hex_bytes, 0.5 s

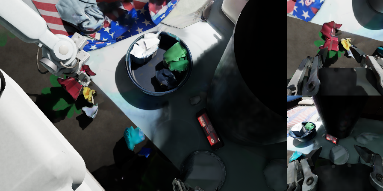R 182 1129 49, 43 60 68, 85 -2 -53, 101. L -238 1234 400, -1 100 2, 85 2 -52, 69. Camera 1352, 0 96 27, 100 0 0

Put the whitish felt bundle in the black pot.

800800800800800800000538B837E47E680792B517
